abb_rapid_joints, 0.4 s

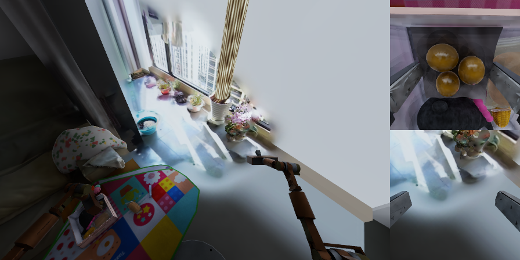R joints 114 -89 -68 -79 11 52 -8, 685 -439 199, 67 -1 -74, 0 -100 1, 84. L joints 75 86 -96 -73 -14 76 39, 427 581 54, -1 0 -100, -70 -72 1, 64. Base. Camera 168 -1 995, 70 -3 -71, -2 -100 2
T_ROB_R: MoveAbsJ [114.4,-88.6,-68.1,-79.5,11.4,51.5,-8.0], vmax, fine, tool0;
T_ROB_R: g_MoveTo 83.6;
T_ROB_L: MoveAbsJ [74.9,85.8,-95.7,-73.0,-14.3,76.2,38.6], vmax, fine, tool0;
T_ROB_L: g_MoveTo 63.6;
Set_base [0.0,0.0,0.0];

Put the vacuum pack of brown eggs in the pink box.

T_ROB_L: MoveAbsJ [74.9,85.8,-95.6,-73.0,-14.3,76.2,39.0], vmax, fine, tool0;
T_ROB_L: g_MoveTo 76.2;
